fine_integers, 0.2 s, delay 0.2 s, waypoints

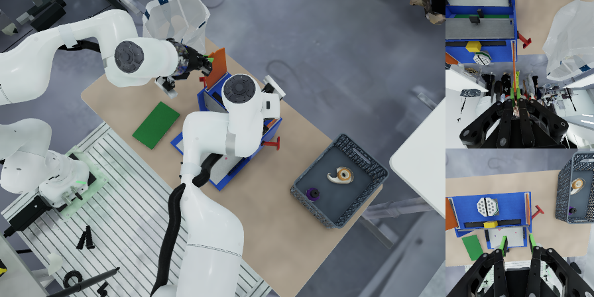R 578 -83 291, 26 -1 -97, -2 -100 0, 49. L 616 142 365, 66 -2 -75, 2 100 0, 5. Camera 255 -259 1183, 21 20 -96, 68 -73 0
57819,-8289,29067,31099,-242,4122,4858,61574,14234,36457,223,24245,-127,458

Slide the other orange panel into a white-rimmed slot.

57865,-8299,29115,31105,-237,4212,4808,61334,14223,35982,220,24336,-140,34
